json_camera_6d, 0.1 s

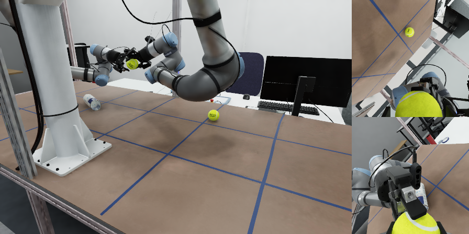R -261 -313 1253, -77 27 58, 63 45 63, 68. L -251 -310 1248, 85 39 -36, 47 -86 19, 88. Camera 520, 1 -93 -38
{"right": {"position": [-0.261, -0.313, 1.253], "rotation": [0.093, -0.849, 0.520, 0.633, 0.453, 0.628], "gripper": 0.068}, "left": {"position": [-0.251, -0.310, 1.248], "rotation": [0.239, 0.333, 0.912, 0.472, -0.861, 0.191], "gripper": 0.088}}

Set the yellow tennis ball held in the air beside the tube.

{"right": {"position": [-0.262, -0.313, 1.255], "rotation": [0.092, -0.849, 0.520, 0.634, 0.453, 0.627], "gripper": 0.028}, "left": {"position": [-0.248, -0.309, 1.247], "rotation": [0.239, 0.333, 0.912, 0.472, -0.861, 0.191], "gripper": 0.069}}
